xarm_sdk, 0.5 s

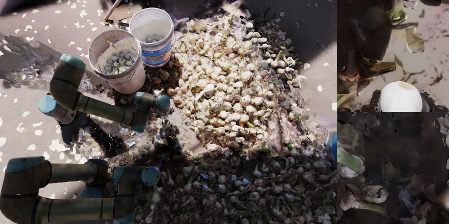R 360 -377 203, 0 0 -100, 0 100 0, 87. L 587 -81 67, -1 0 -100, 97 -24 -1, 46. Camera 448 -375 1352, 14 23 -96, 86 -52 0
right.set_servo_cartesian([360.1, -376.8, 203.0, -179.9, -0.2, -179.8])
right.set_gripper_position(849)
left.set_servo_cartesian([586.7, -81.0, 66.7, -179.6, -0.2, 76.3])
left.set_gripper_position(448)

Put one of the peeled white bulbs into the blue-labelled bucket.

right.set_servo_cartesian([359.8, -376.8, 202.9, -179.9, -0.2, -179.9])
right.set_gripper_position(846)
left.set_servo_cartesian([621.2, -5.1, 207.7, -184.4, 2.8, 98.3])
left.set_gripper_position(61)
